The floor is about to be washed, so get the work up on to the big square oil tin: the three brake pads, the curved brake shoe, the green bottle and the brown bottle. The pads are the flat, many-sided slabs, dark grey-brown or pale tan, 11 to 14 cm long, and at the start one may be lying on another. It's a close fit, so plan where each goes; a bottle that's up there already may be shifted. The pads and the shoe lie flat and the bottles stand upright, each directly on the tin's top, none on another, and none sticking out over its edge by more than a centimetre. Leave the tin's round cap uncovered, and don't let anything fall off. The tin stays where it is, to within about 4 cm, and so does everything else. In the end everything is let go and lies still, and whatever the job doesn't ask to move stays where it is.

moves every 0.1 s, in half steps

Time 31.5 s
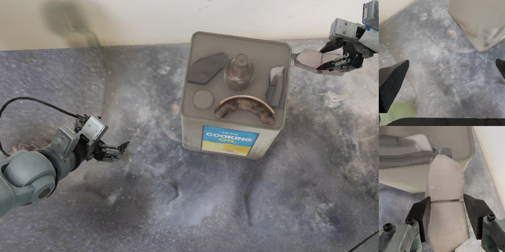C575 R575766359455589506516502599039e630700266 L458801329545572552576500435094e374680252

R448480529500494502490e477470541 L427544500506508497500
R451486527500492500490 L425544500504508497500
R447488527502492500490 L426544502504510499500
R445490524502492500490 L426544502504510499500
R444492522502492500490 L428546502504510497500
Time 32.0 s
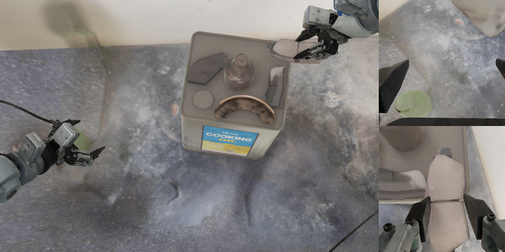C575 R562764365455589503510502600039e623696276 L442810329554568551569499428094e374682252

R448494517500492502490e472476534 L426546502504508499500
R450496515500490502490e474472532 L424546502504508499500e507524519
R461498513502490498490 L432542501504508499500e508528517
R463496511502492500490 L438538504504506499500
R477494507 L462524505
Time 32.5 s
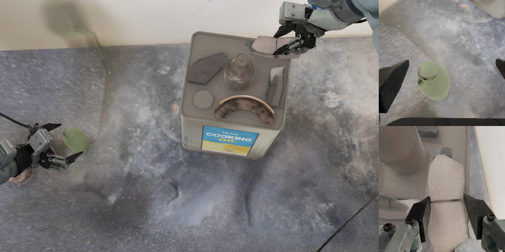C575 R551765367454589499502502600039e617693282 L428820329559565549564500423094e376687258

R481494507502496500490 L466520505
R479494507502496500490e488480514 L470516502502504500500
R478494505500496502490e490476514 L474516502
R486496504500496500490 L474516502
R489496506502496500490 L480512501500502498500
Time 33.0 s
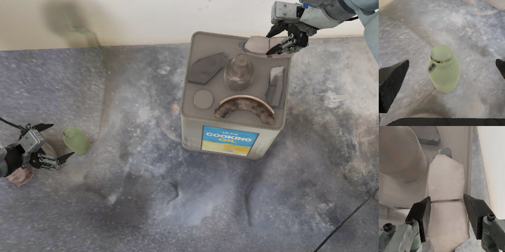C575 R547765367454589498499502600039e614691285 L422823329560563548562500422094e378690261

R484494504 L482512500e501518496
R487494506 L484510500e499516490
R489494506500496502490e491480509 L486506504502502500500
R486494504e491478509 L484506504
R491496505502498498490 L483508506
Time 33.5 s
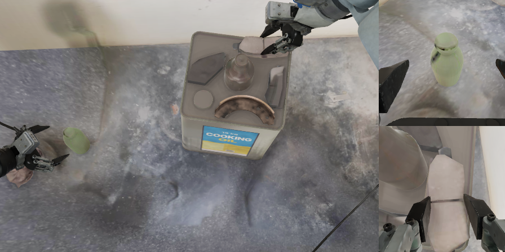C575 R544765367454589496496502600039e612689286 L419825329562563547561499421094e378693261

R493494505 L491504505
R492494503 L497502505
R497492505 L501500504e499506492
R497492505 L501498504e497506492
R496492503 L499498504
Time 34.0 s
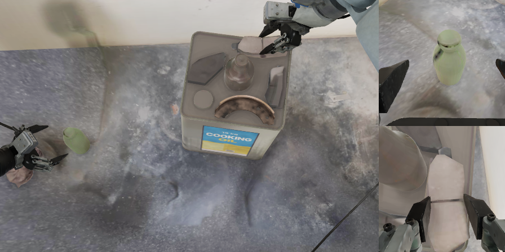C575 R544765368455589497496502600039e612688287 L418826329562563547561500421094e378694261

R496494503
R496496503
R498496502
R498496502
hold
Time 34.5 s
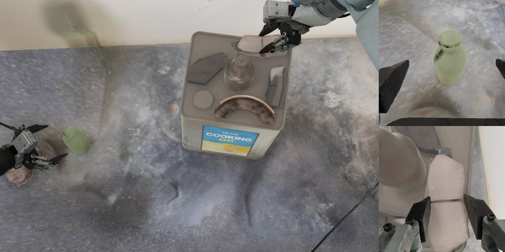C575 R544765368455589497496502600039e612688287 L418826329562563547561500421094e379694261

hold
hold
R500514502500502500490 L509518505
R502530502500506500490 L519534509
R502538498500506500490 L526546515
R501536496 L523552517
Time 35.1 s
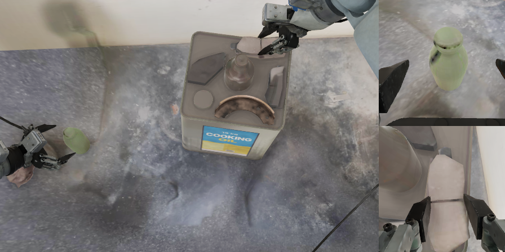C575 R543770369454589499499501600039e612690286 L422833331562563547561500420094e382700265

R501526496 L518548516e519550507
R502522498 L514540514e516546498
R502518498 L508528513
R504516497e498492502 L507522509
R504512497e500490502 L505516505
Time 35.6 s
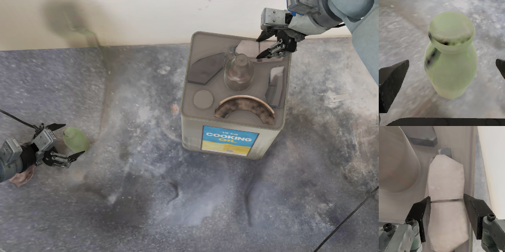C575 R543773368453588499499501600039e612691286 L426841334562563547561500421094e386708267

R506510499 L503512504
R502506500 L503508504e500516486
R502504500 L503504504e498514482
R502504498500500500514 L499500504502498500460
R502504498500500500508 L496500503502500500460
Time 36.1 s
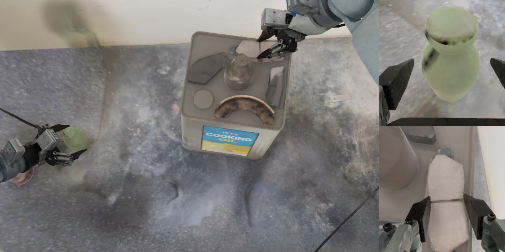C575 R543774369454589499499501600043e611691287 L427843335562563547561500420075e386711265

R502504498500500500506 L498500500500500500460
R504504497 L500500500500500500460
R502504498 L500498500500500500460
R502504498 L502498500500500500460
L500500500500500500460
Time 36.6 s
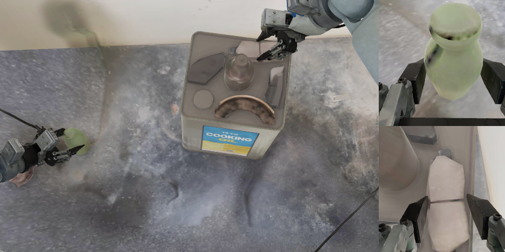C575 R544774368454589499499501600047e612691286 L426843335562563547561500420055e386711265

R502484500 L500482502
R500466500 L500466502
R504452499500504502500 L503456504
R506446497501508506500 L510460503
R515448492501510508500e535474477 L519460507
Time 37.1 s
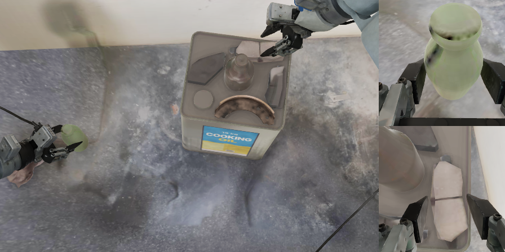C575 R545765367451587501503501600047e616688284 L427835335561563547561500420055e382704262

R520450487501512508500e542476468 L526460513e485480480
R534460481501514506500 L535452517e483478478
R533464477501512508500 L542442525502502498490
R535468475501512510500 L546438526
R535472475501514510500 L547438530
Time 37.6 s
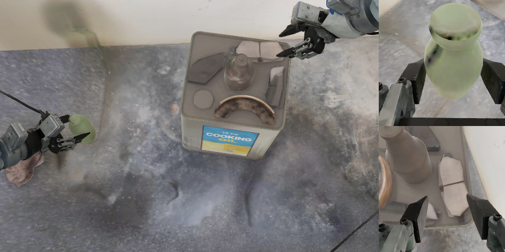C575 R554756363446584508515501599047e628685273 L434823339562564546560500420055e378697259

R541480472501514510500 L546440528
R538484471503512510500 L546440526
R540488470503512508500 L546438526502502498490
R540490468501512508500 L546438528
R540492470501512510500 L546438528504504497490
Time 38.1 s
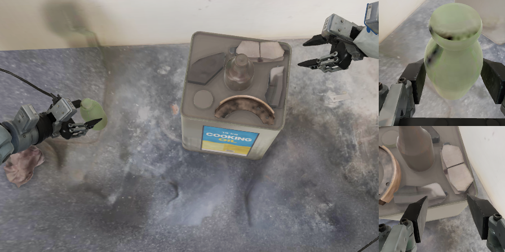C575 R565753356441579516527500596047e639686258 L445810345562564545559500419055e377692257

R543496472503514508500 L546440526
R539498472503512508500 L544440526
R533496473501510508500 L546440526
R529496478503508506500 L546438528
R526496482503508506500 L544440528502502500490
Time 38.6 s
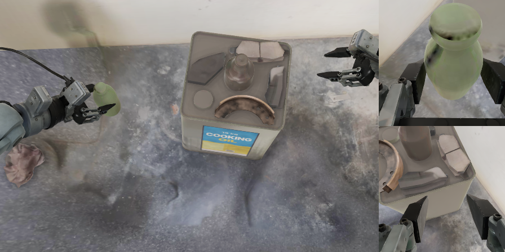C575 R574752350438575524536500593047e645686245 L454798350563563545558500419055e376689256

R522498483503508506500 L544438528
R522500485503506504500 L544438528e500504498
R518498485501506504500 L546438526502502498490e500506500
R517496490501506504500 L544440524
R515498490 L548442524
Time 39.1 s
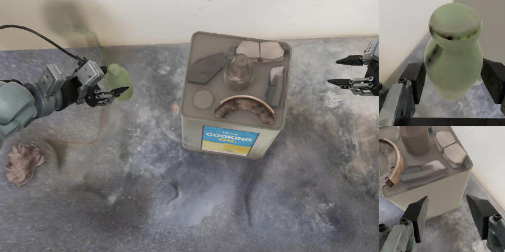C575 R580752346437572529542500591047e647686237 L465783357563564544557500418055e376689257

R513498492502504502500 L548440526
R505498495 L548440528502504498490
L546440528
L548440526
L548440526
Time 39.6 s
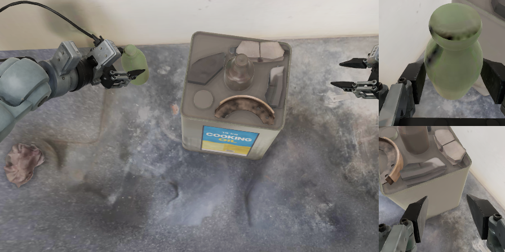C575 R581752345437572530543500590047e648686235 L475770363564563543556499417055e378690261

L550442525
L548442526502502500490
L552444525
L554444527504502499490
L556450525
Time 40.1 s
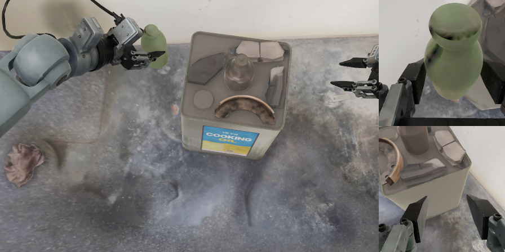C575 R581752345437572530543500590047e648686235 L486759368564563543555500417055e381691268

L558454522502504498490
L562460522
L560466524
L557474520
L553480517
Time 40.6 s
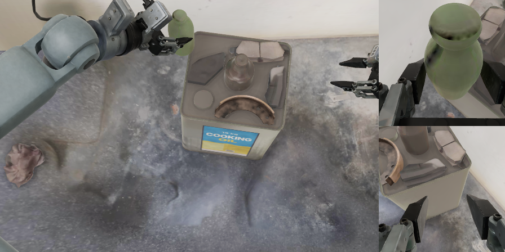C575 R581752345437572530543500590047e648686235 L503751373566563542554500416055e388693279

L532488512
L526490511
L524492513
L525490509e513484522
L519494507e511478519
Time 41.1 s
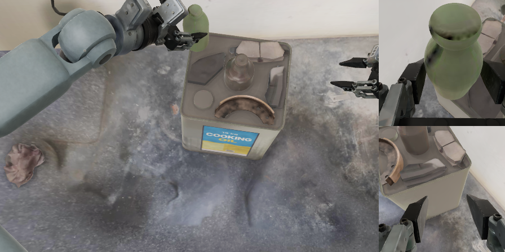C575 R581752345437572530543500590047e648686235 L510749375566562542554500416055e392693284

L515500506
L517500504
L513498504
L511498505e508480513
L513498506e510476515
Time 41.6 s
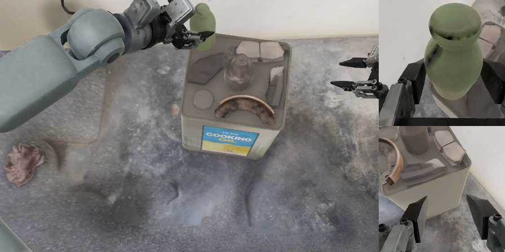C575 R581752345437572530543500590047e648686235 L513749375566562542554499416055e394690286

L513500506
L507500505
hold
Le503490504
Le503490504
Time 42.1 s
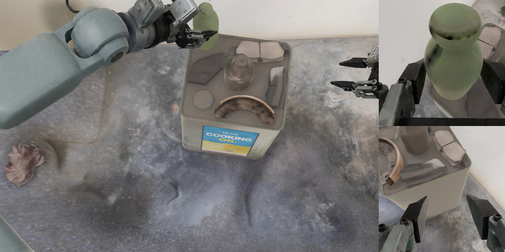C575 R581752345437572530543500590047e648686235 L515749376566563542554500416055e395688288

hold
hold
hold
L506518499
L510536499500502500490
L507546495
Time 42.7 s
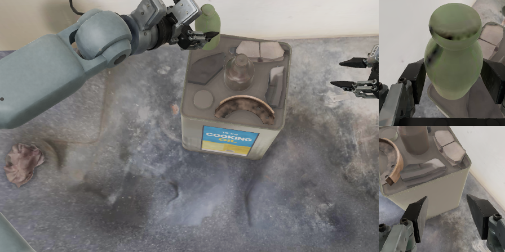C575 R581752345437572530543500590047e648686235 L516753376566562542553501415055e396689289

L502540498
L500526498
L497520496e503488506
L500514498e503484506
L498512500
